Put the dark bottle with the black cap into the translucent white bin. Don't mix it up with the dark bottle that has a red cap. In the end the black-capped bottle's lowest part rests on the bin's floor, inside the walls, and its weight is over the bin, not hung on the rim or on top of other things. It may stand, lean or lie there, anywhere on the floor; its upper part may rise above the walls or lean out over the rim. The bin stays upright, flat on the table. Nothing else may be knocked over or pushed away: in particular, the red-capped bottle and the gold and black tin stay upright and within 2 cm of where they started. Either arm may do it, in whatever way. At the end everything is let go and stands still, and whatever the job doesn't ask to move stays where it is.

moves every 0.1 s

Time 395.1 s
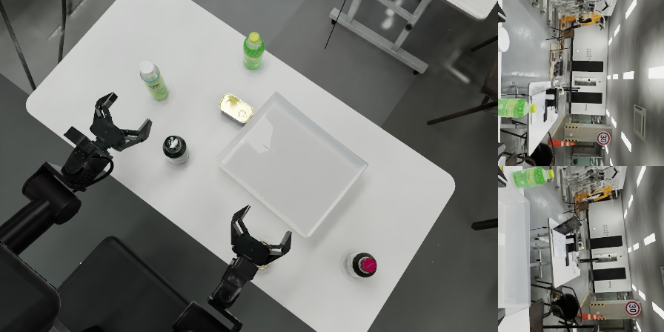C577 R516756282553507584584510446105e437729169 L434751348561493579579496438106e347731243

L503509490495502506495
L505518480489505511495
L505519474487506513490e467492498
L505519474487506513493e464492508
L508518472488508513490
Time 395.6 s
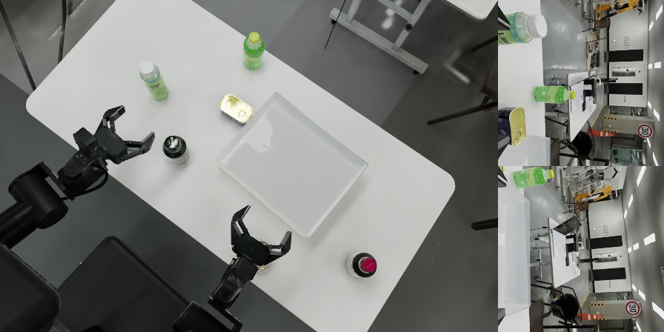C577 R516756282553507584584510446105e437729169 L436761339566521572574499433095e337729243

L508519472488508513493
L504510484493504507495e483496514
L504508487494503506493e483497521
L505512485493505509494
L506509484493505508500
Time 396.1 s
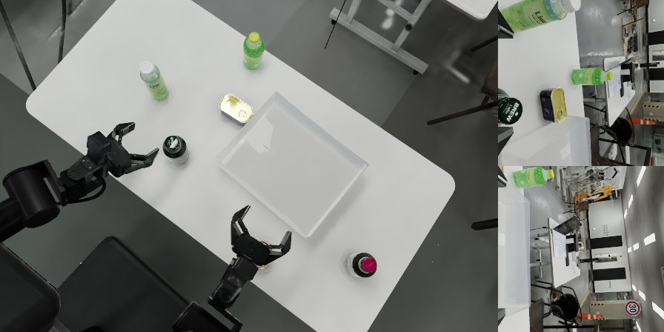C577 R516756282553507584584510446105e437729169 L438769330566543562568500427085e331727249

L504503492496502504500
L503503494497502503494e494499516
L503505493496502504494e493499519
L503505493497503504500
L504503494497502503500
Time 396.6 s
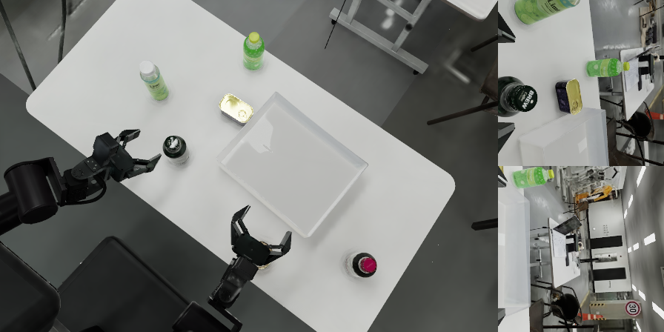C577 R516756282553507584584510446105e437729169 L439772326565551556566500425079e329727254

L502504494497502503500
L503502495497502503500
L502503494497501503500e499500511
L502501496e498499511
L502501498
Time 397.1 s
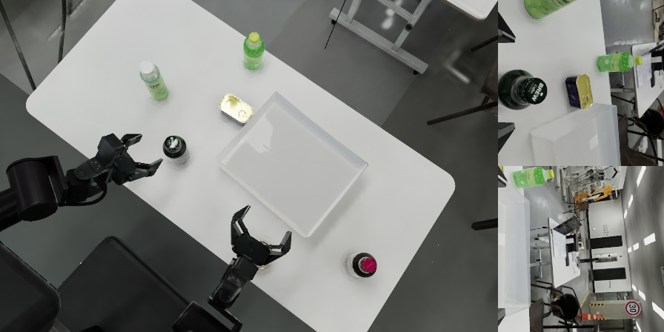C577 R516756282553507584584510446105e437729169 L440773323563557553565500424079e330727257

hold
hold
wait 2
L508504505
L517509510
L522510513500501500494
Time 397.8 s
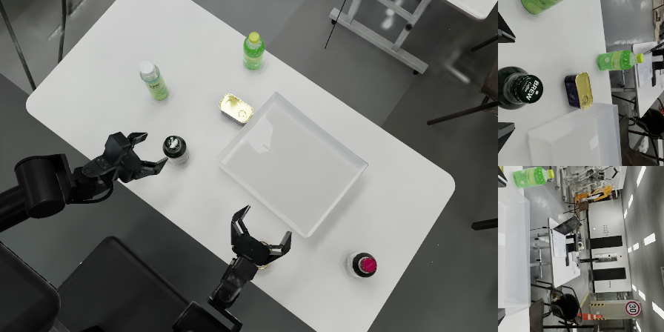C577 R516756282553507584584510446105e437729169 L444776326563557553564500423078e333729259

L523509513500501500494
L521509513500500500492
L520510512e517504518
L514508510500500500494e511502518
L510506509
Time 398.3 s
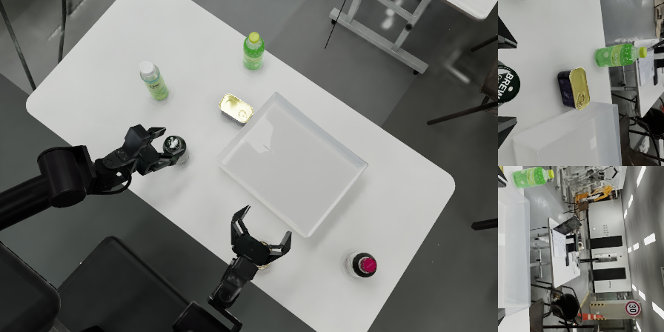C577 R516756282553507584584510446105e437729169 L453781331563557553564500423068e341731266

L505503504500500500460
L503501501500500500460
L501500500500500500460
L500501500500500500473
L500500500500500500474
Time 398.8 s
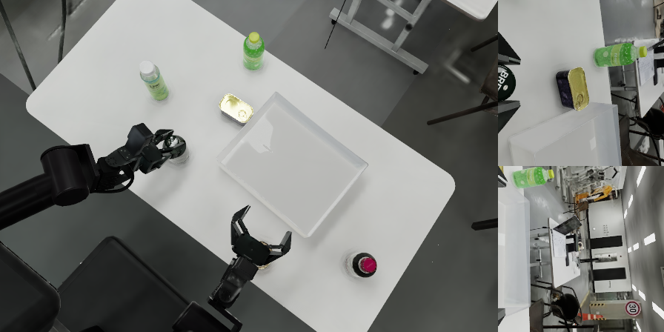C577 R516756282553507584584510446105e437729169 L454781332563557553564500423038e343731267

L500500500500500500474
hold
L500489499
L500477499
L507459501
L511449503e504499513
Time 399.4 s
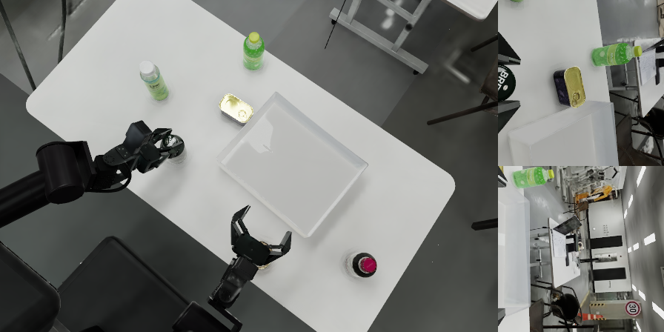C577 R516756282553507584584510446105e437729169 L454773331562559552564500423038e343731267

L521450502e514501516
L526457502
L520474500
L510486501
L502496501
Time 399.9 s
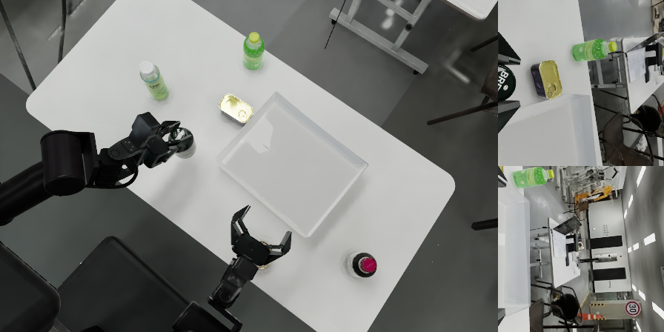C577 R516756282553507584584510446105e437729169 L461760331563558552564500423038e349732271

L501497501
L501497501
L501497501
L501498500
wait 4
L512493499500502500490
L524486498500504500490
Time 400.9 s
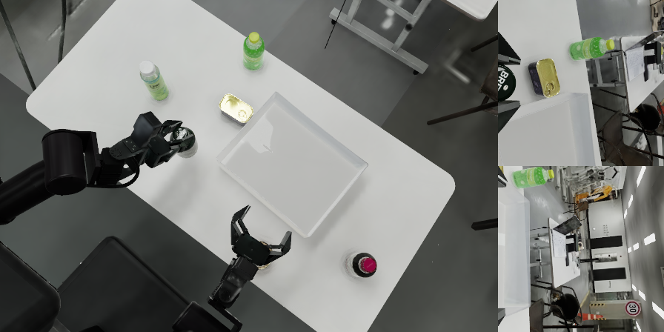C577 R516756282553507584584510446105e437729169 L464758330564558551563500422038e351732273

L533483497500506499490
L533486497500506499490e523496522
L533491497500505500490e523495523
L533493499501505501490
L535495498500505500490
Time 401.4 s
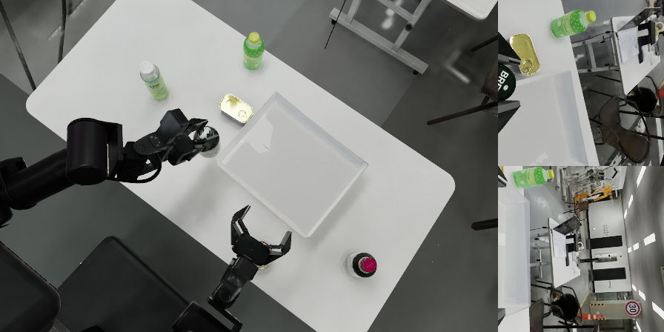C577 R516756282553507584584510446105e437729169 L480753329568557545555500417038e363730282

L536496496500506500490
L535498497500505500490e524491519
L535498497500505500490e523489521
L534501498501506500490
L534503498501505500490
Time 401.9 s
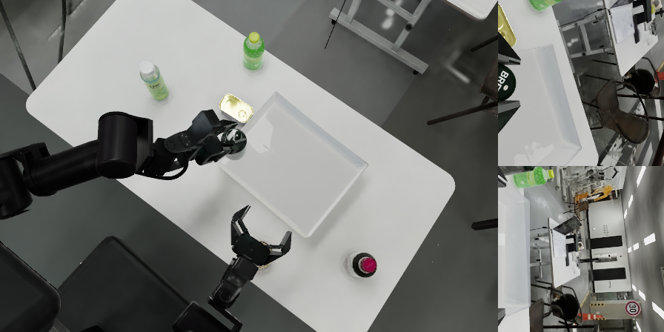C577 R516756282553507584584510446105e437729169 L497753327573557539547500412038e376726289

L533508496500505500490
L532511496499505500490e523487514
L528517498500504501490e520486514
L525521500501504501490
L519528499
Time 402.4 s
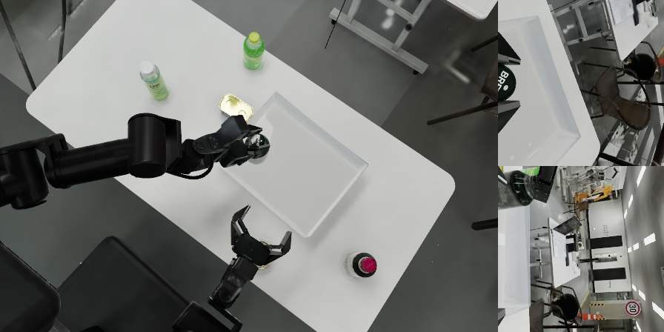C577 R516756282553507584584510446105e437729169 L512761325575557533540499409038e386721293

L514531498
L507531498
L504527498e507495503
L502522499e506494506
L500513502
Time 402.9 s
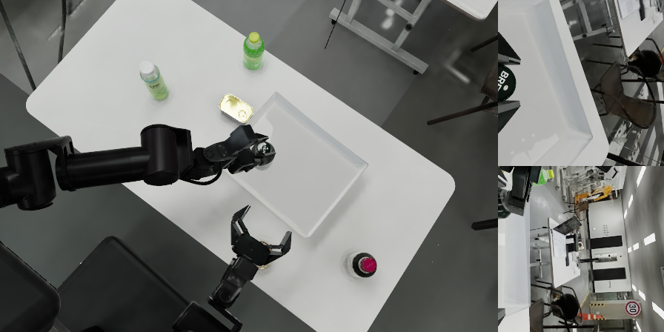C577 R516756282553507584584510446105e437729169 L515773324575557533540499408038e391719292

L499510502
L500511501
L500512500
L500510499e503495505
L500508499e503495507
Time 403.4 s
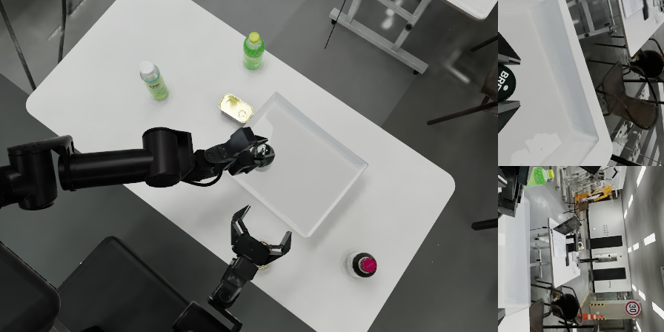C577 R516756282553507584584510446105e437729169 L515778324576557532540499408038e392718292

L500508502
L499508502
L500507500
L500504499
L500502500
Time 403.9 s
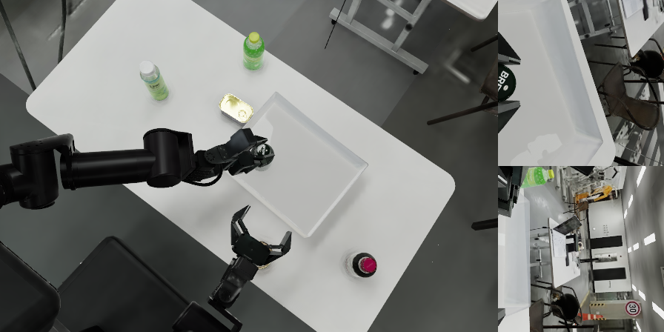C577 R516756282553507584584510446105e437729169 L515780324575557533540500408038e393717292

L500502500
L500502500
L499502499
L499502499
L499502499
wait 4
L499501500500500500533
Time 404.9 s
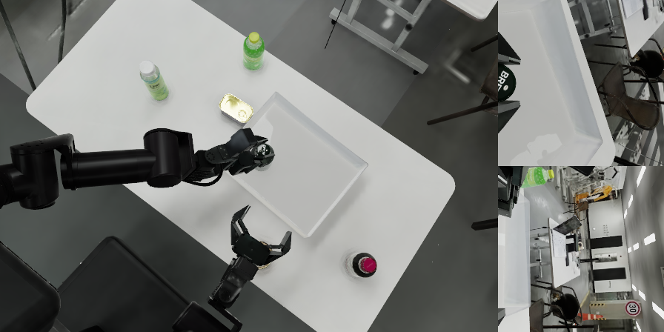C577 R516756282553507584584510446105e437729169 L515780324575557533540500408040e393717292

L499501500500500500533
L497497499500500500529
L496493499500500500510
L490482497
L485473495e474500519
